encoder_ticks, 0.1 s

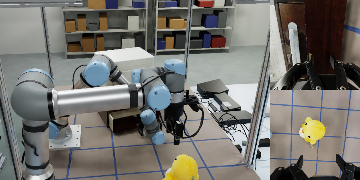R joints 93 -85 83 -90 -91 -2, 535 -220 344, 1 -2 -100, 7 -100 2, 87. L joints -99 -130 -97 -110 153 -71, 477 401 71, -26 95 -18, 5 -17 -98, 50. Camera 256 -1149 988, 12 90 -41, 99 -13 0
3106,1076,2988,1026,1012,2029,87,923,571,943,791,3790,1238,50

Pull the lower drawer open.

3106,1076,2988,1026,1012,2029,88,912,562,957,778,3780,1230,50
